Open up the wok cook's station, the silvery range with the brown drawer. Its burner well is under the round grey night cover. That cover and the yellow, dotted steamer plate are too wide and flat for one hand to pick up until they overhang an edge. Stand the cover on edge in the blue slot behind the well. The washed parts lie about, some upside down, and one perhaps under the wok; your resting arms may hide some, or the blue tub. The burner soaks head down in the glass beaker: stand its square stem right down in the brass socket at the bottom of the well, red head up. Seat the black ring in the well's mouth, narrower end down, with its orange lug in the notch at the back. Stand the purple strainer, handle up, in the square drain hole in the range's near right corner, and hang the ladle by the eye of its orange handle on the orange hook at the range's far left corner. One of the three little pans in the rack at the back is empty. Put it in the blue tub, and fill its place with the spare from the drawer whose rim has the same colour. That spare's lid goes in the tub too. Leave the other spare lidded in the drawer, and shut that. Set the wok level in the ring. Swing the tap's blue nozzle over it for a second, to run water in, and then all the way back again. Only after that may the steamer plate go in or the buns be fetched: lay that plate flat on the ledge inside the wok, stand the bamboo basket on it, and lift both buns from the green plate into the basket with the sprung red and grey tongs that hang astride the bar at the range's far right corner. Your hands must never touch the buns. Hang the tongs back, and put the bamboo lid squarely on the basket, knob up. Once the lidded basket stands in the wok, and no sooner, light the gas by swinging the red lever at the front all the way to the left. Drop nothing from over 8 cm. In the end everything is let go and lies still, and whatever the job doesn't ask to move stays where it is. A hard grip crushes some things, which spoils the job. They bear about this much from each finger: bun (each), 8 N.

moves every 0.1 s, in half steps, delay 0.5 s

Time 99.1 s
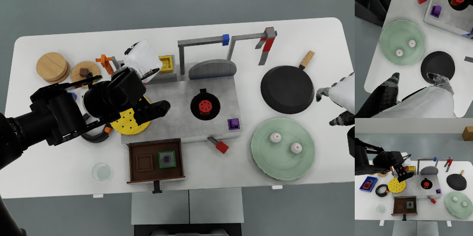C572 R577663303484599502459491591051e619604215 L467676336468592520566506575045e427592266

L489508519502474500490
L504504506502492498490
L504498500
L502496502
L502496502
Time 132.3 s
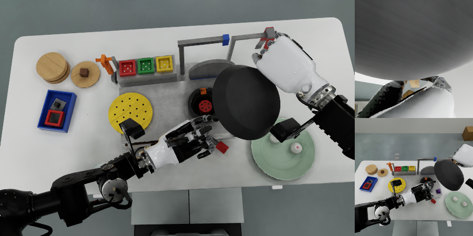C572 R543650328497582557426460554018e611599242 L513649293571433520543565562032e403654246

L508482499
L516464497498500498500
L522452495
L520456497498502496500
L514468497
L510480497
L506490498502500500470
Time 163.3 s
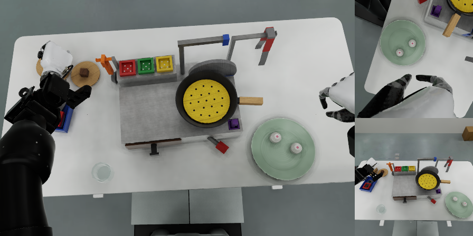C572 R577663303484599502459492591007e619603215 L395707358449582525538495592092e427626271

L498502500500498500482
L502502498500500498488
L504502500500500498488
L502502500498500500488
hold
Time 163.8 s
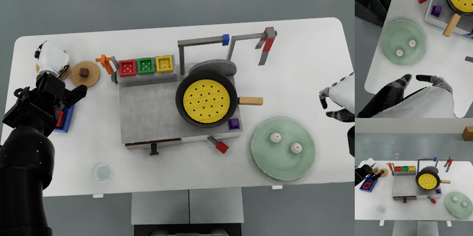C572 R577663303484599502459492591007e619603215 L391709359449582525538495592092e424632270

L504502500
hold
hold
hold
hold
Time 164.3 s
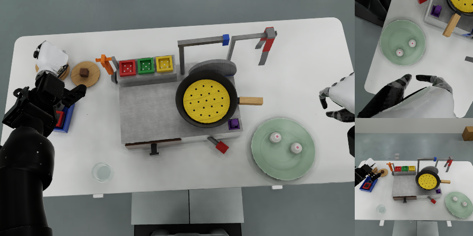C572 R577663303484599502459492591007e619603215 L391709359449582525537496593091e424633269

hold
L500490498
L502478496
L504460494
L504442496
L506436498
L506438498
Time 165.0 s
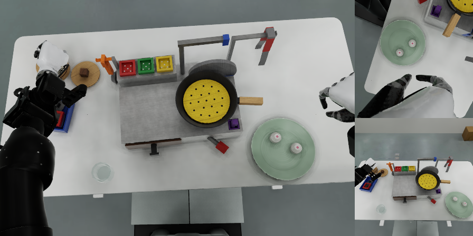C572 R577663303484599502459492591007e619603215 L391709359449583524538496593091e424632270

L502458502
L497476508
L494490506
L494492504
L494494502
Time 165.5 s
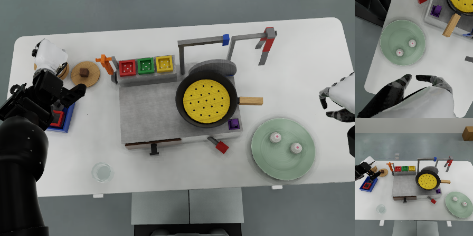C572 R577663303484599502459492591007e619603215 L394701356449583523538497593091e426620272

L494494502
L496494504
L498494504
L500496502
hold
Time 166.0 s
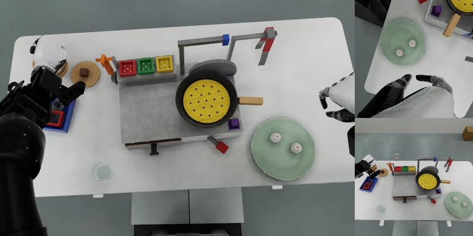C572 R577663303484599502459492591007e619603215 L394698356449583524538497593091e427615272

hold
hold
R476500506501496508500 L505476490
R453500513503494516500 L507454478500500498490
R423504519504490524507 L530430478501500484490
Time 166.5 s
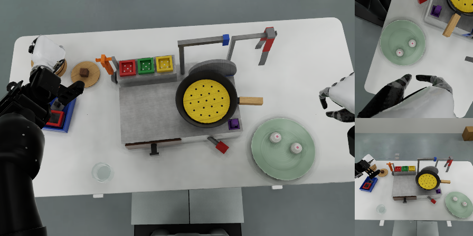C572 R577663303484599502459492591007e619603215 L394698357449583524538496593091e427614272

R402504524508486531507 L547420479498498470490
R388506523508482533500 L569410484497498456490
R384508522506482534500 L577404485495498450490
R384508524506482534509 L583406483496496446490
R382510524506482534509 L585410484496496444490
R378510524506482536512 L589420482494498439490
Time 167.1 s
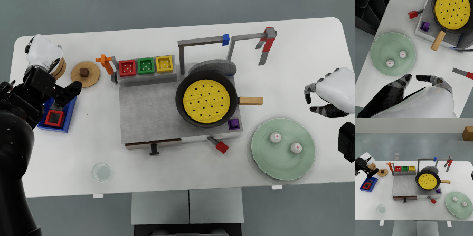C572 R566662307469595505457481588007e618603221 L398689352455586523537495593091e427603270

R376512522506482536510 L594426480494498437490
R380514520504482534513 L596438478494496435490
R383514518504482532510 L596448476492496435490
R405514514504486526506e460578560 L596462476492498435490
R425514509503488520500e467574540 L596470476492498437490
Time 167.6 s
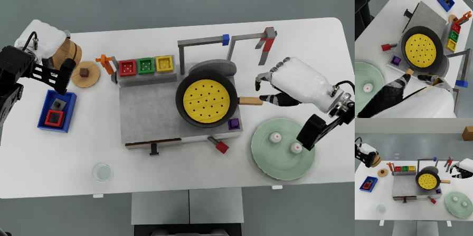C572 R537660314440580507454459579014e613605240 L419668347498599517530485594091e420585260

R466522502497494510500 L596486474490498437490
R488514499 L596492474490498435490
L596506472490498435490e469558514
L594516472488498437490e472572522
Re507518492 L594534470488498437490
